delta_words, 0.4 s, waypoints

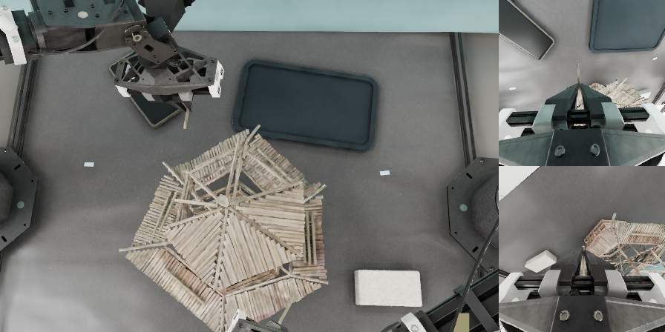R 37 653 -53, -9 97 24, -86 -20 47, 3. L -98 655 296, 21 98 -7, 97 -21 -11, 3. Camera 803, 0 96 28, 100 0 0

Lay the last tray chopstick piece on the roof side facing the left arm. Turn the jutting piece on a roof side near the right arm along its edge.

R left 15 up 8 away 9 tipaway 7 cw 23 tipleft 14 close 3 L left 65 up 31 near 115 tipnear 1 cw 9 tipright 13 close 3
